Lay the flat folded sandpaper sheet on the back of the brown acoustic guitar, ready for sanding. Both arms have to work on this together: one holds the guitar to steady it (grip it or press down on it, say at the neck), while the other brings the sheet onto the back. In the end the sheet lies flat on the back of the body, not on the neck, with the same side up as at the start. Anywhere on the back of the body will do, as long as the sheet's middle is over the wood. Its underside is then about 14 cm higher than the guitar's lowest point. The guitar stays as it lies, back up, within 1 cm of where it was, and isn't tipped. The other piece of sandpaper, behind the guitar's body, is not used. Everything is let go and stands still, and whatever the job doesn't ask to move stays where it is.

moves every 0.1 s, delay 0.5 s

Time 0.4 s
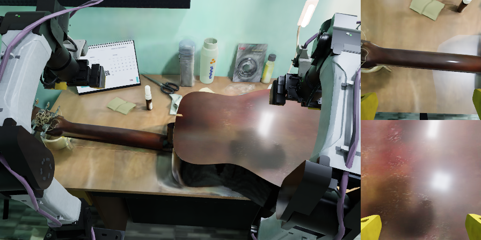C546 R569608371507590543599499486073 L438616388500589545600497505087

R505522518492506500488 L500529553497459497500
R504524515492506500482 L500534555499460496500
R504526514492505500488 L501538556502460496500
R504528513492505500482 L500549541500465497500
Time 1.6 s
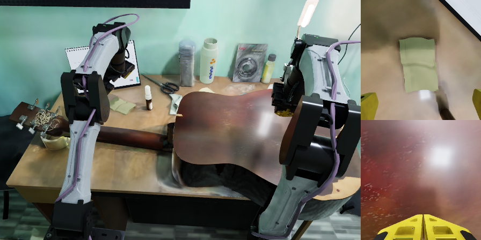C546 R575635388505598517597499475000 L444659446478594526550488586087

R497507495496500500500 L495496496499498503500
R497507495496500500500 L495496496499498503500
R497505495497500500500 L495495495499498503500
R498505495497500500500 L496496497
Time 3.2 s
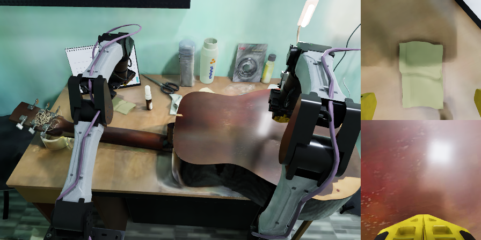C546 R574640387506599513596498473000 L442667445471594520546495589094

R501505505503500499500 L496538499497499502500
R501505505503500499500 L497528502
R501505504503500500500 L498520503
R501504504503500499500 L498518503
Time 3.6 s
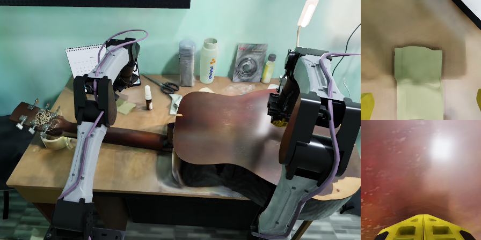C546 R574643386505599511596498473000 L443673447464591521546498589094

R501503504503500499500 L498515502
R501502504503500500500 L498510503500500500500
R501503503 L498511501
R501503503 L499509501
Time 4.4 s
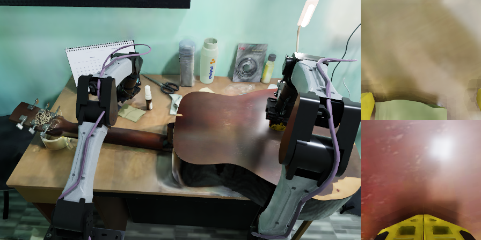C546 R574647386505599511596498474000 L443684446463591518546502589094

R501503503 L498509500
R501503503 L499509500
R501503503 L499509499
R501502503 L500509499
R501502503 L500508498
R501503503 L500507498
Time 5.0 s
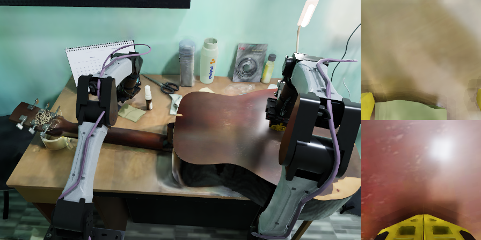C546 R574647386505599512596498474000 L443684446463591518546501589094

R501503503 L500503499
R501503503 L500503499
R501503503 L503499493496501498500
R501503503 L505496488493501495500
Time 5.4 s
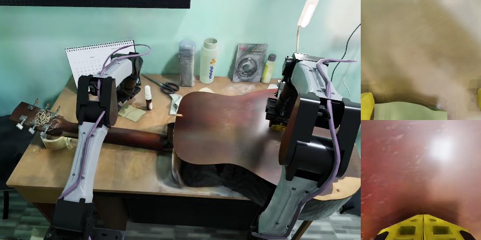C546 R574647386505599512596498474000 L443685446463591518546501589094

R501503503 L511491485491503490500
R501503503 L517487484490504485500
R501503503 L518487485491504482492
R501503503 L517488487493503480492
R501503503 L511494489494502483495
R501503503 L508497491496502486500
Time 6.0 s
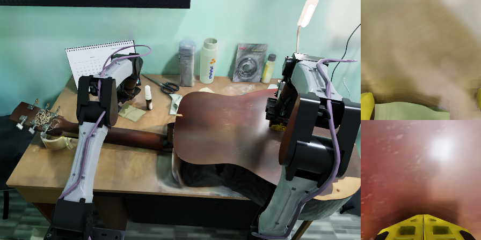C546 R574647386505599512596498474000 L443685445464592516546503589094

R501503503 L505498494497501491500
R501503503 L505500495498501493500
R501502503 L505499497499501495500
R501503503 L505500497499501495500
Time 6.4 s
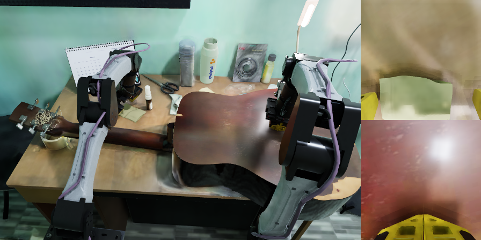C546 R574647386505599512596498473000 L448684441479597509549503587087

R501503503 L504502496499501495500
R501503503 L504503495498501495500
R501503503 L504503496498501496500
R501503503 L504503496498501496500
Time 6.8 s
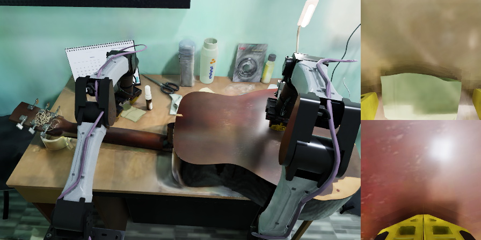C546 R574647386505599512596498473000 L448685440483598507549503587086

R501503503 L504503496498501496500
R501503503 L504503495498501496500
R501503503 L504503495498501496500
R501503503 L504503496498501496500
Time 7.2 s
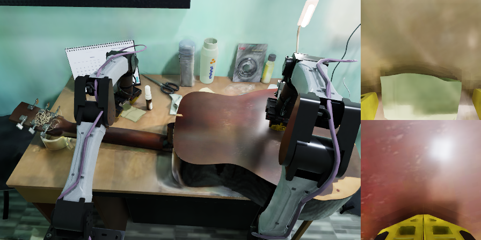C546 R574647386505599512596498473000 L448685440483598507549502587086

R501503503 L504503496498501496500
R501503503 L504503495498501496500
R501502503502499500506 L504503495498501496495
R501502503 L504503496499501495495
R501503503 L504502495498501496491
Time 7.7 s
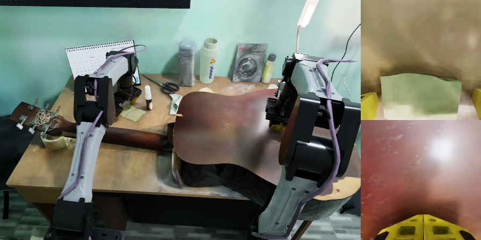C546 R574647386505599512596498473000 L448685440483598508549502587086

R501503503 L504502494498501496491
R501503503 L504502495498501496491
R501503503 L503502495498501496491
R501503503 L503502495498501496491
R501503503 L504502495498501496491
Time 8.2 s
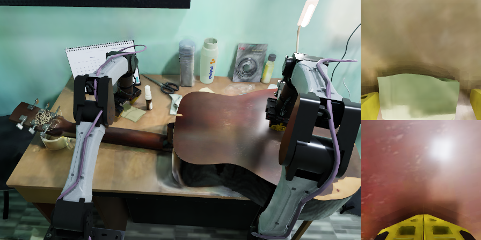C546 R574647386506599512596498473000 L449685441484598509550500587080

R501503503 L503502495498500496491
R501503503 L503502496498500496491
R501502503 L503502496498500497491
R501503503 L503502496498500497495
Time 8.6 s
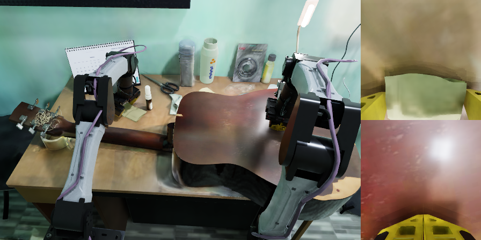C546 R574647386506599512596498473000 L449685440484598509550500587067

R501503503 L503502496498500497495
R501504503 L502494490496500497495
R501506503 L501485484493500497506
R501506503 L502469489497500497500
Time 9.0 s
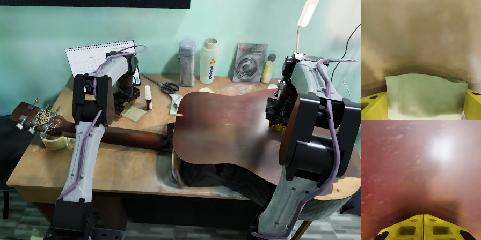C546 R574647386506599512596498473000 L449685440484598509550500586065

R501506503 L502452495502500497500
R501506503 L500432498509499498500
R501506503 L499416496514499498500
R501506503 L502400490517502498500
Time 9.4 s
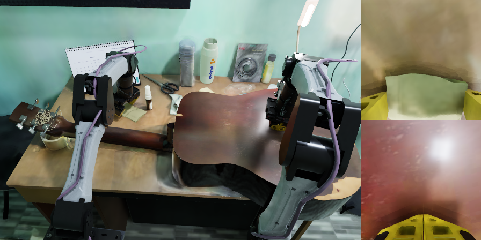C546 R574647386506599512596498473000 L449685440485599508550501586064

R501506503 L505392488520506498500
R501506503 L518401483519514499500
R501506503 L529415478516521500500
R501506503 L546438471511527501500
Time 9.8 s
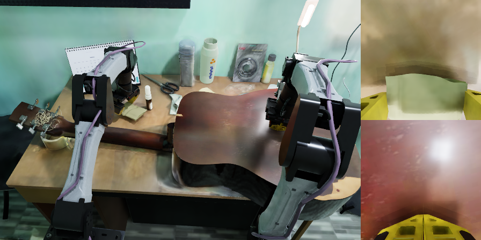C546 R574647386506599512596498473000 L450677437487599506551501586065

R501506503 L558452468509531501500
R501506503 L563466462507533501500
R501506503 L562472460507532501500
R501506503 L561474460508532500500
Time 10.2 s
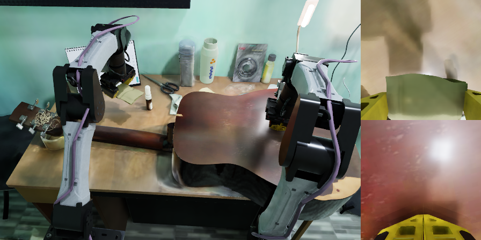C546 R574647386506599512596498473000 L450652433489597521555488583065

R501506503 L561474463509531499500
R501506503 L561474464509532498500
R501506503 L561475464509531497500
R501506503 L561476463508531497500
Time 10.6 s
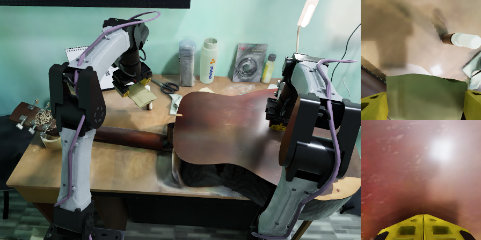C546 R574647386506599512596498473000 L471644417495597524581490558065

R501506503 L561476462508530497500
R501506503 L557479459505527497500
R501506503 L553482455503524498500
R501506503 L544489463499516500500
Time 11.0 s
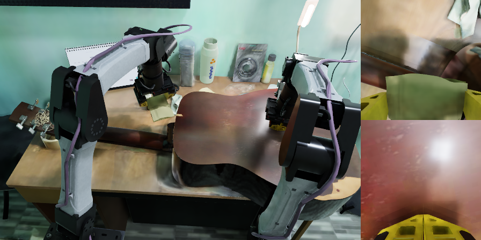C546 R574647386506599512596498473000 L488643404500597525594491532065

R501506503 L538495473496510502500
R501506503 L529502488495504504500
R501506503 L520508496494501505500
R501506503 L511506499495499505500
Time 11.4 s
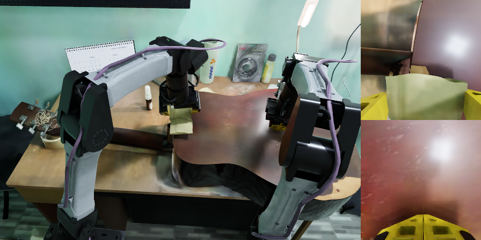C546 R574647386506599512596498473000 L510643387508597523600492498065

R501506503 L508499501497499502500
R501506503 L506494501
R501506503 L505495501
R501506503 L504497500500499499500
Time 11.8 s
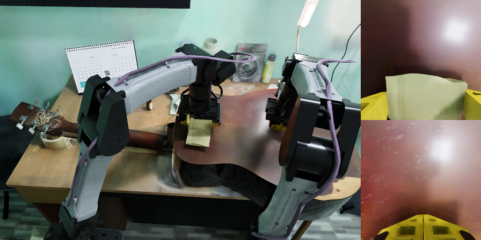C546 R574647386506599512596498473000 L521646380506598518599496487065

R501506503 L504497499
R501506503 L504497500
R501506503 L504497500
R501506503 L504497500
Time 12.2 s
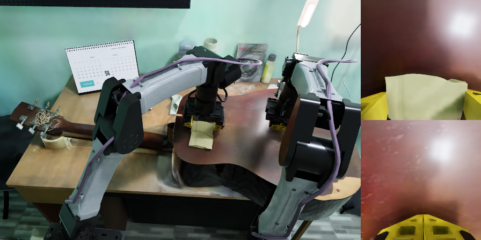C546 R574647386506599512596498473000 L522649381501599514599500487065

R501506503 L504497500
R501506503 L504497500
R501506503 L503497500
R501506503 L503498500
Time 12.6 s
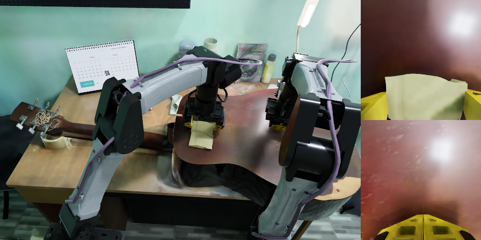C546 R574647386506599512596498473000 L522649381501599513599501487065

R501506503 L502498500
R501506503 L502498500
R501506503 L502498500
R501506503 L502498500
R501506503 L502498500
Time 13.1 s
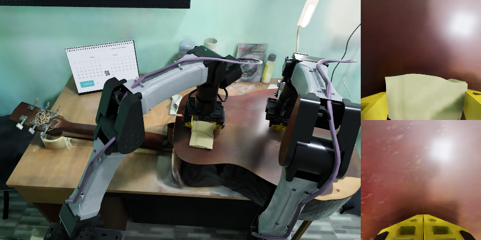C546 R574647386506599512596498473000 L522649381501599513599500488065

R501506503 L502498500
R501506503 L501498501
R501506503 L499498501
R501506503 L499498501
R501506503 L499498501
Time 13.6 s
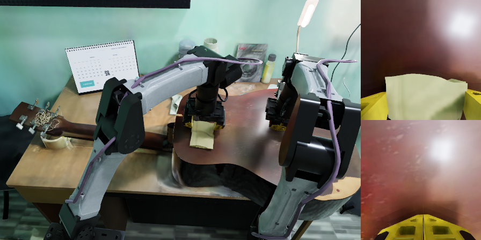C546 R574647386506599512596498473000 L523649381501599513599500488065

R501506503 L499498501
R501506503 L499498501
R501506503 L499498501
R501506503
R501506503
R501506503
R501506503
R501506503
R501506503501500500490 L500499499500500501514
R501506503 L500498499500500501512
R501506503 L499497500500500501516
R501506503 L498499500500499501509
R501498503 L497494499500500501515
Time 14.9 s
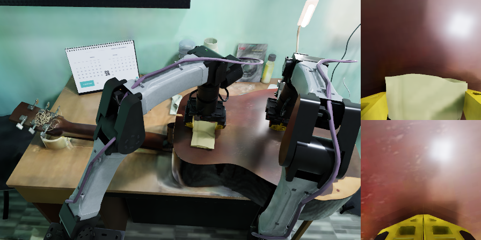C546 R574647386506599512596498473000 L523649381502599513599499488065

R501490503 L497488499500500501510
R500475500501499500540 L493476495502500498505
R499460497502499500540 L488469491504499496500
R497451488502499500540 L480467483505500495500
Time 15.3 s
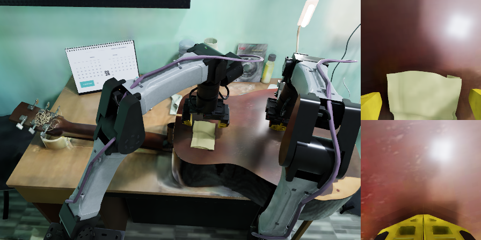C546 R574647386506599512596498473000 L524647381503599514599498488085

R494452477501500500532 L474460478507500493500
R492457470500500501540 L475460480509499491500
R491458469501500500532 L480466483509499491500
R494467478502499500516 L490481492507499494500
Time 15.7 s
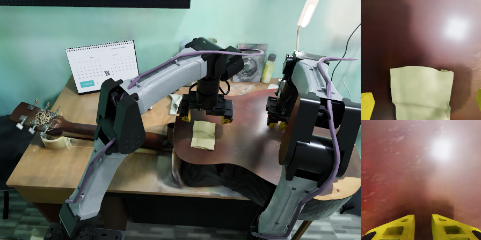C546 R574642387506599513596498473039 L524642381505599516599497488094

R496478487 L497493498504499497500
R498487493 L501500502
R499490497 L501502502
R500489499503500500500 L500502501
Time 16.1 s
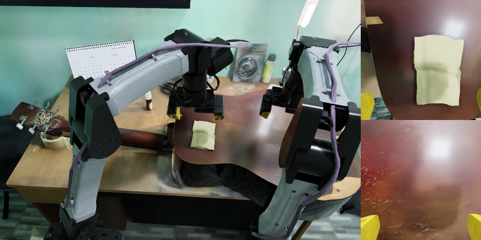C546 R573631381506599512596498473090 L515630374512597521599491488094

R500489500504500500500 L500502501
R500490500504500500500
R500492499
R500495500 L499498501
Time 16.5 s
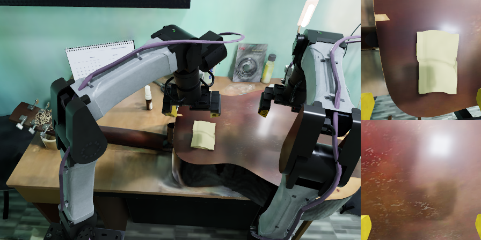C546 R572628378505599511596498474094 L514628373514596523599489487094

R500497501 L499498500
L499498499
L499497499
L499497499
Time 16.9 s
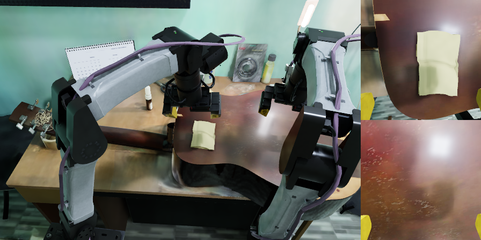C546 R572627378506599512596498473094 L514629373514596524599489488094

L499498499
hold
hold
hold
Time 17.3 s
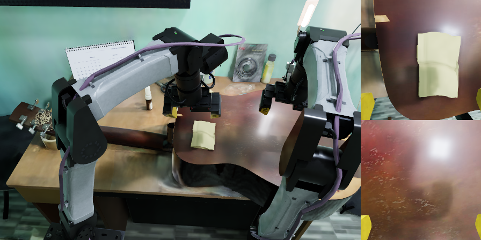C546 R572625378506599514596498474094 L514629373513596524599489488094

hold
hold
hold
hold
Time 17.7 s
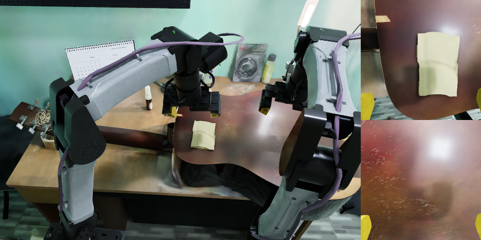C546 R571625378506599514596498474094 L514628373514596525599489488094

hold
hold
hold
hold
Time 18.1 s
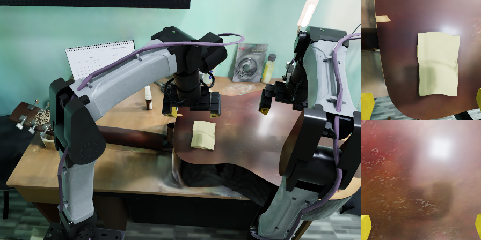C546 R571625378506599514596498474094 L514628373514596525599489488094

hold
hold
hold
hold
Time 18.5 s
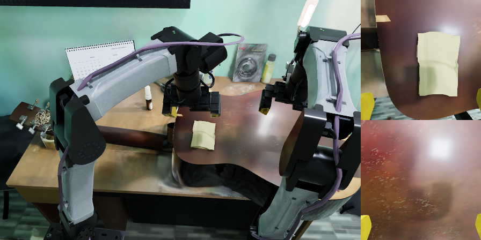C546 R571625378506599514596498474094 L514628373514596525599489488094

done
